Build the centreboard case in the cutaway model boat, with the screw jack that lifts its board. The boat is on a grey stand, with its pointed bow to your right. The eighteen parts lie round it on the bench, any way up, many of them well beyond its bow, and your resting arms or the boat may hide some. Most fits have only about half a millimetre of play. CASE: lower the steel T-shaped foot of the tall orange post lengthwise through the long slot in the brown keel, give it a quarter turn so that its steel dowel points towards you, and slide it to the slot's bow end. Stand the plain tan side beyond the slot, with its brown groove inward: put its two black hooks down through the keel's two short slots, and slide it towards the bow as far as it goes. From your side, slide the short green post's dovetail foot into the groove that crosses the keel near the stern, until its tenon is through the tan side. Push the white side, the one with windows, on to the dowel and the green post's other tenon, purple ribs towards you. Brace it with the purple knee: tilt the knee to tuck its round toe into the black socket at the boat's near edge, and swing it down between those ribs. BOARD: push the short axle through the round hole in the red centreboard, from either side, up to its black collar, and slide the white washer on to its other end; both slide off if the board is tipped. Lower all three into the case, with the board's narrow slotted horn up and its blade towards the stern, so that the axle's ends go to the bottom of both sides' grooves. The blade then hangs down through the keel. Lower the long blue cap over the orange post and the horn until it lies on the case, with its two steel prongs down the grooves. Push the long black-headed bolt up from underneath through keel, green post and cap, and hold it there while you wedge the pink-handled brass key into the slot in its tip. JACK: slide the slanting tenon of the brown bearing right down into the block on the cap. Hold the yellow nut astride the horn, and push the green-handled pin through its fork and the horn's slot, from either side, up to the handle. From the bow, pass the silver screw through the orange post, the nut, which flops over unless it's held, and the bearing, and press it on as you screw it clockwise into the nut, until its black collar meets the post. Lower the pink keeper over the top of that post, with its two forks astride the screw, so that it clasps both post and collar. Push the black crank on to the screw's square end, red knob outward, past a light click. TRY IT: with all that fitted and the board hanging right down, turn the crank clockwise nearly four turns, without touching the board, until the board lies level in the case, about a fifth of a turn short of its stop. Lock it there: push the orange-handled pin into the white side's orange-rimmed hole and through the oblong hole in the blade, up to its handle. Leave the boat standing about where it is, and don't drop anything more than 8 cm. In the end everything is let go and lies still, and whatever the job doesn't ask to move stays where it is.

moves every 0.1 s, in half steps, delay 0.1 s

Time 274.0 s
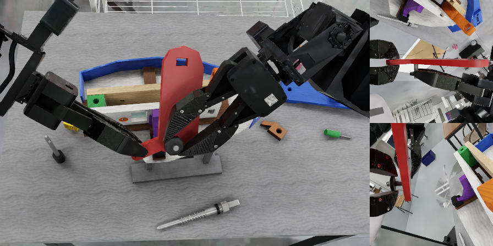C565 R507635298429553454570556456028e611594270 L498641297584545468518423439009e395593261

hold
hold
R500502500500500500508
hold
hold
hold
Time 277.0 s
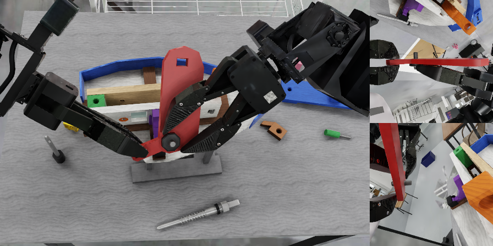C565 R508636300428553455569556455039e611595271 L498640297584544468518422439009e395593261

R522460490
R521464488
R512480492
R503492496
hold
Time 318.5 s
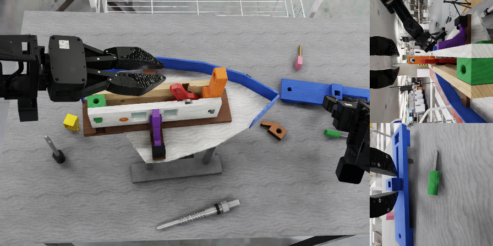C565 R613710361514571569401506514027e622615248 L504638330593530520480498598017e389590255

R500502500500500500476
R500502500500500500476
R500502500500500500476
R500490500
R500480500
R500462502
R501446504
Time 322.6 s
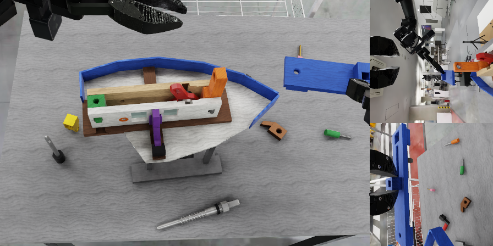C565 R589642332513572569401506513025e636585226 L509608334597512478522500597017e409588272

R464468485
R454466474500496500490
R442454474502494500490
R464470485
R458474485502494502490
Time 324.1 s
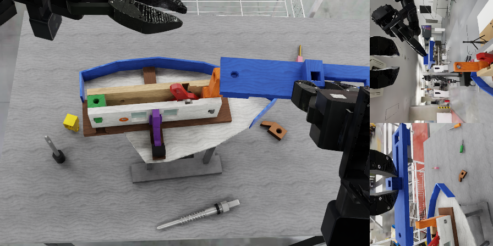C565 R555621318506571570400504504025e628593248 L509608334597512478522500597017e409588272

R455490489
R451496492500496500490
R438494492500496500490e463484554
R424494491500492502490e463460554
R456494495
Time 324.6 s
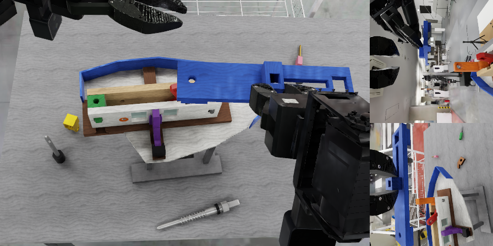C565 R540618315502571570400503500025e619594262 L509608334597512478522500597017e409588272

R453502499500496500490
R438506504500496500490
R426506503500494500490
R454504503
R457510510500496500490
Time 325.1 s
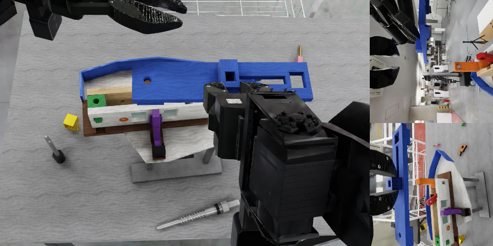C565 R525618315499571570400502496025e609588272 L509608334597512478522500597017e409588272

R443516517500494502490e461478529
R433522519498494502490e455472532
R462512515
R467520524500496500490
R457528538500494502490e475486513
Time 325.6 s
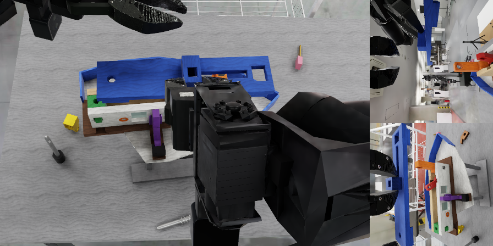C565 R513621319495571570400501491025e600584279 L509608334597512478522500597017e409588272

R456534538498494500490e471480514
R476518526
R486524518
R488530518500498500490
R491534516e496494501
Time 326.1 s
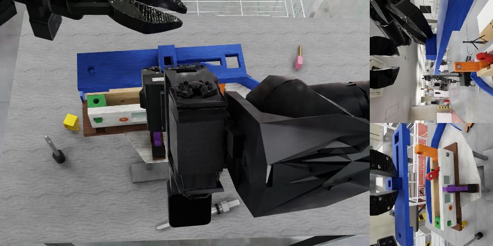C565 R505627326492571570401501488025e596582281 L509608334597512478522500597017e409588272

R493526513e498486502
R494516509
R497516505500500500490
R497518504
R500520502
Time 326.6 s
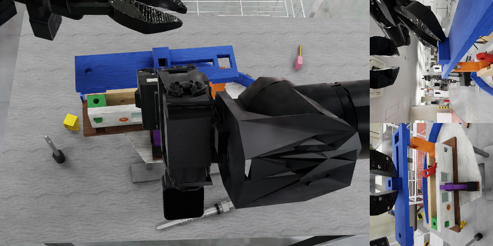C565 R503632328491571570401501487025e595582282 L509608334597512478522500597017e409588272

R500518500e502492498
R500518500e502490498
R500512500
R498506500
hold
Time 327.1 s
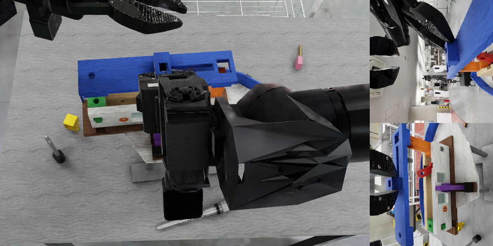C565 R504635328492571570401501487025e595582282 L509608334597512478522500597017e409588272

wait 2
R498502498500498502490
R499502496
R502506498
R502510498
R502514498
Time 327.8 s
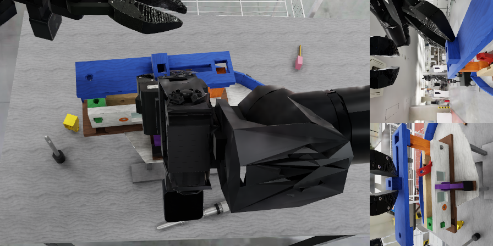C565 R503636328490571570401500486025e595582282 L509608334597512478522500597017e409588272

R502514498
R500514500e500492500
R500512500e500490500
R500510500
R500512498
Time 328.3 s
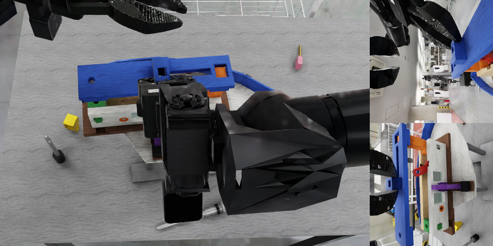C565 R503639328490571570401500486025e595582282 L509608334597512478522500597017e409588272

R500508498
R500504498
hold
hold
R500510500
R498516500
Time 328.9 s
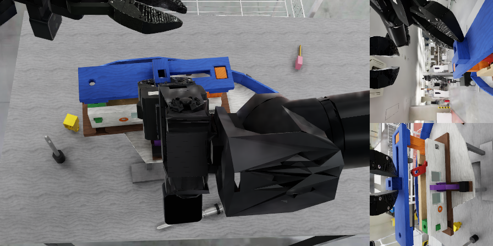C565 R503640328490571570401500486025e595582282 L509608334597512478522500597017e409588272

R500522498
R498520500
R500522500
R500520500
R500520498
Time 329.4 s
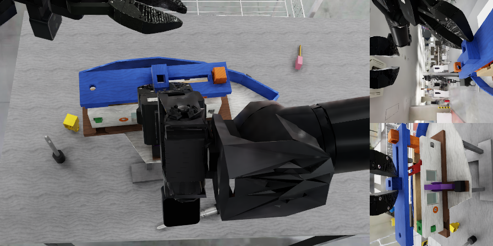C565 R503644328490571570401500486025e594584282 L509608334597512478522500597017e409588272

R498520500
R498514500
R500512500
R500514500
R500514498
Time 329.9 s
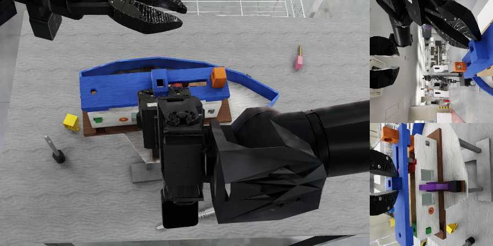C565 R503648328490571570401500486025e594586282 L509608334597512478522500597017e409588272

R498514500
R498514500
R500514500
R500508500
hold
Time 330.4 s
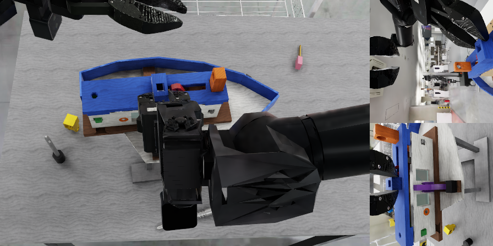C565 R503651328490571569401500486025e594588282 L509608334597512478522500597017e409588272

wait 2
R498508500
R498514500
R500512498
R500510498
R500512500
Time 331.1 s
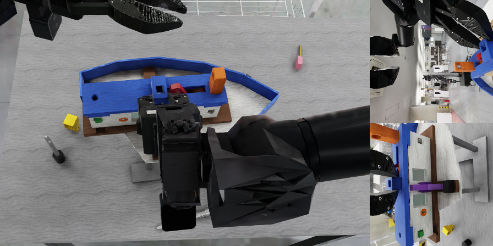C565 R503653328490571570401500486025e593589282 L509608334597512478522500597017e409588272

R500510500
R500504500
hold
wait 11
R500504498500500500514
R500504498500500500510
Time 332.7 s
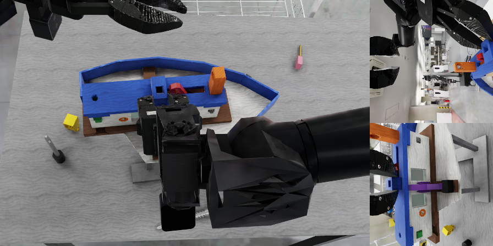C565 R503654328490571570401500486025e593590282 L509608334597511478522500597017e409588272

R500504498500500500508
hold
hold
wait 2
R501494494
R502488488
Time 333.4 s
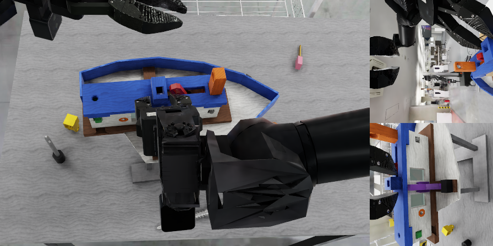C565 R503654328490571570401500486034e593590282 L509608334597511478522500597017e409588272

R504480482
R504472480
R502470480
R502472480
R502482488
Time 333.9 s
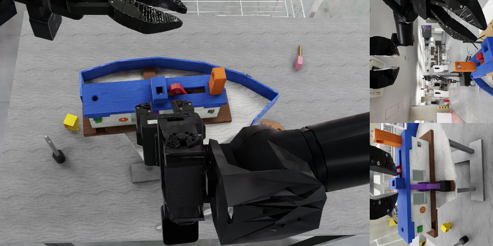C565 R503650323490571570401500486034e594588282 L509608334597511478522500597017e409588272

R500492498
R502496502
R502496502
R502496502
R502496502
R502496502
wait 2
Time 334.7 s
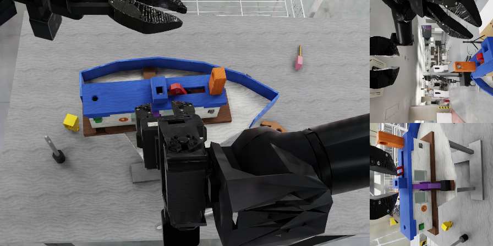C565 R503648322490571570401500486034e595587282 L509608334597511478522500597017e408588272

hold
R511482506 L497506495489494504500
R520464512 L493510493480488506500
R532444523500500500496 L489516485470484506525
R543438527 L488522481463480509525
R565438544503502505500 L484528476455476509519
R579446553502506509500 L483528474449474508508
